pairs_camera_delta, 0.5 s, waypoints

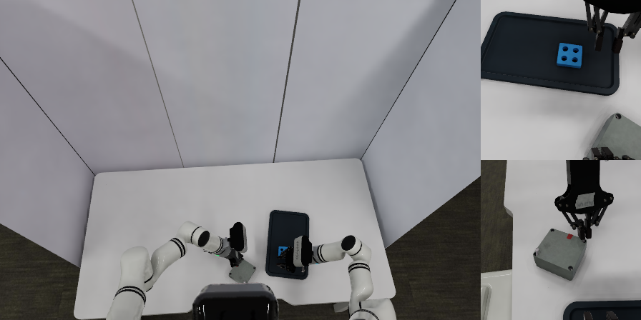R 148 372 1303, -61 33 73, 11 -87 48, 20. L -1 365 1324, 41 43 81, 8 86 -50, 6. Camera 1401, 0 -49 -87

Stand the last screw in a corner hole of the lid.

R: position x=+0 y=+0 z=+0 grip=+1 | L: position x=-1 y=-3 z=-1 rotation rx=+0.0 ry=+0.0 rz=-0.1 grip=+15
